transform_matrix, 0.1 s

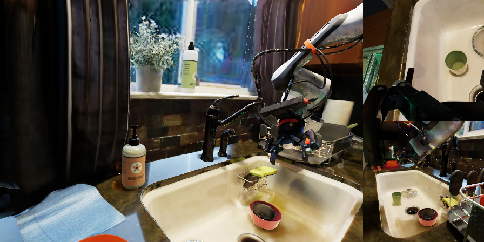R 356 68 106, -38 70 -60, 89 10 -45, 88. Camera 122 614 310, 82 -54 -20, -54 -84 7
matrix: 0.253 0.889 -0.381 0.356 0.706 0.099 0.701 0.068 0.661 -0.446 -0.603 0.106; gripper: 0.088

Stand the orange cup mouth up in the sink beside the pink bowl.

matrix: 0.545 0.740 -0.393 0.357 0.751 -0.222 0.622 -0.004 0.373 -0.635 -0.677 0.170
